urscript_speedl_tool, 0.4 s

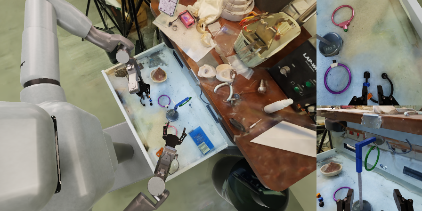R 82 751 88, 34 19 92, 94 0 -34, 70. L -71 863 270, 30 77 -57, -95 21 -22, 17. Camera 924, 0 97 25, 100 0 0

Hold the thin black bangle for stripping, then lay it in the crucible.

speedl(in_tool([0.000, 0.000, 0.000, 0.00, 0.00, 0.00]), a=5) # right
rq_move(0) # right
speedl(in_tool([-0.025, 0.045, -0.001, -0.18, -0.18, -0.18]), a=5) # left
rq_move(190) # left
